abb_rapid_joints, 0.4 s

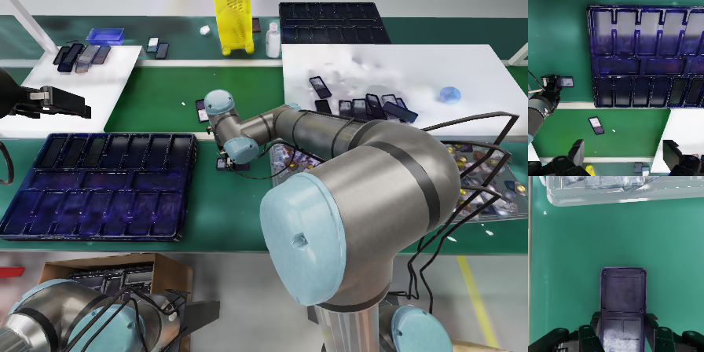R joints 118 -55 93 -128 -90 -62, 516 117 18, 0 0 -100, -100 1 0, 52. L joints 73 -126 111 -103 -81 -15, 374 370 436, 49 1 -87, -1 100 0, 88. Camera 77 2 762, 46 0 -89, 0 -100 0
T_ROB_R: MoveAbsJ [118.0,-55.3,92.9,-127.9,-90.2,-61.6], vmax, fine, tool0;
T_ROB_R: g_MoveTo 52.0;
T_ROB_L: MoveAbsJ [72.7,-126.1,110.8,-102.7,-81.3,-15.4], vmax, fine, tool0;
T_ROB_L: g_MoveTo 87.6;

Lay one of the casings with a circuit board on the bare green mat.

T_ROB_R: MoveAbsJ [118.1,-55.2,92.9,-127.9,-90.2,-61.6], vmax, fine, tool0;
T_ROB_R: g_MoveTo 80.1;
